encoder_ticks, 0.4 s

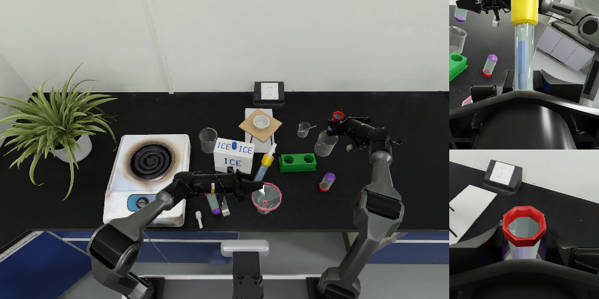R joints -22 118 -100 57 40 104, 563 -398 213, 83 25 -51, 32 -94 7, 38. L joints -32 94 -61 79 -52 90, 272 -69 268, 12 -98 -16, -87 -19 46, 22. Camera -117 17 998, 57 1 -82, 0 -100 -2
1798,3391,908,2693,2507,3234,38,1690,3118,1355,2947,1461,3075,22

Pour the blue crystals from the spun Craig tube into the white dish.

1791,3411,915,2749,2563,3211,0,1690,3118,1355,2950,1461,3075,0
